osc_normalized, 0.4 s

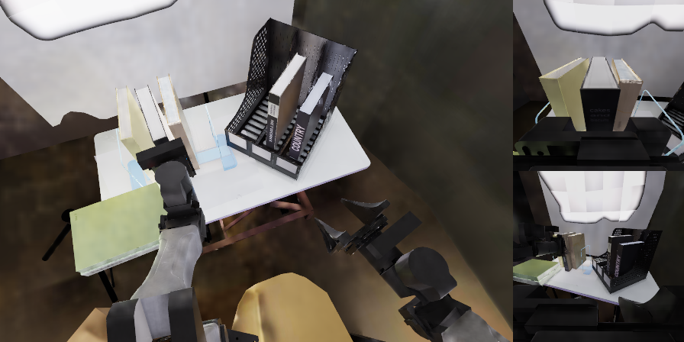R 304 40 165, 70 71 -8, 72 -70 0, 74. L 388 444 132, 80 56 -20, 58 -82 1, 29. Camera 93 168 744, 44 8 -90, 19 -98 0

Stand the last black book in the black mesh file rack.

[0.000, 0.000, 0.000, 0.000, 0.000, 0.000, -1.00, 0.001, 0.006, 0.071, 0.004, -0.002, -0.001, 1.00]
